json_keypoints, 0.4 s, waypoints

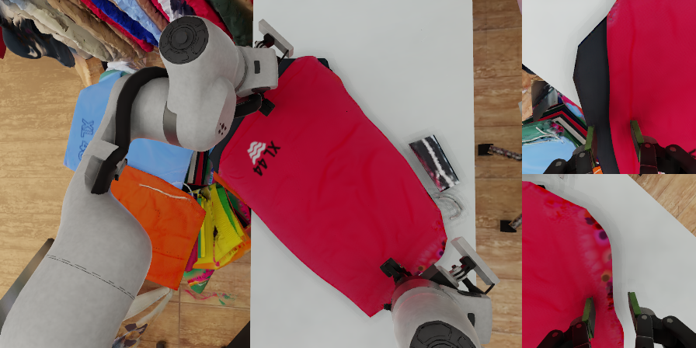R 377 -177 267, 0 0 -100, -72 -69 0, 44. L 741 128 267, 0 0 -100, -64 -77 0, 44. Camera 549 -97 1055, 4 26 -96, 1 -97 -26
{"right": {"points": [376.5, -176.3, 387.1, 399.9, -154.8, 267.1, 354.2, -198.9, 267.1]}, "left": {"points": [741.1, 128.3, 386.9, 720.0, 103.7, 267.0, 761.1, 152.6, 266.7]}}

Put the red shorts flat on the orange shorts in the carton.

{"right": {"points": [376.5, -176.1, 387.2, 385.6, -168.6, 267.2, 368.6, -185.1, 267.2]}, "left": {"points": [741.3, 128.4, 388.0, 733.0, 119.0, 268.1, 748.4, 137.4, 268.0]}}
